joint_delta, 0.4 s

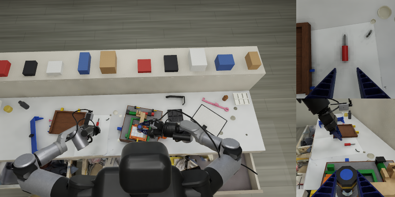R joints -45 -57 70 -94 13 -25 -28, 362 4 153, 21 95 -25, 98 -22 -1, 33. L joints -34 75 -57 -111 39 45 36, 398 297 61, 49 -8 -87, -16 -99 0, 39. Camera -1 -26 1341, 42 -2 -91, -4 -100 1

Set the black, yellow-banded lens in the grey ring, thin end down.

R505511501522500488496467 L500500500500500500500501
